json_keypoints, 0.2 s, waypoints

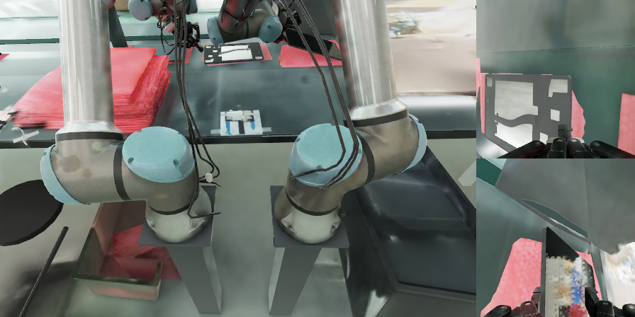R 763 -194 89, 49 -60 -63, 1 -72 69, 53. L 758 181 43, 6 -61 -79, -9 78 -61, 0. Camera -343 -10 565, 68 3 -74, 2 -100 -2
{"right": {"points": [704.1, -121.6, 164.8, 762.3, -167.7, 63.7, 763.0, -220.1, 114.4]}, "left": {"points": [751.0, 254.2, 137.7, 757.6, 188.7, 36.9, 759.3, 173.0, 49.2]}}

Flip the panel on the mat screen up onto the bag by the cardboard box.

{"right": {"points": [703.6, -113.7, 138.6, 761.0, -152.5, 34.2, 762.1, -208.1, 80.5]}, "left": {"points": [750.9, 254.3, 137.8, 757.6, 188.7, 37.1, 759.3, 173.0, 49.3]}}
